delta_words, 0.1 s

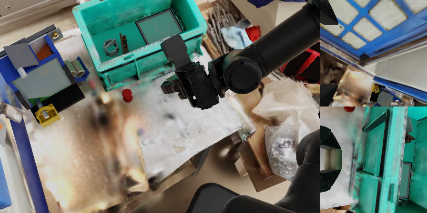R 42 987 444, -23 88 41, 86 -2 51, 39. L -174 492 -144, -45 82 36, 62 -1 79, 108. Camera 1032, 0 94 35, 100 0 0

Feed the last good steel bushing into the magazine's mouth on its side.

R left 22 up 44 near 9 tipnear 1 ccw 7 tipleft 4 close 39
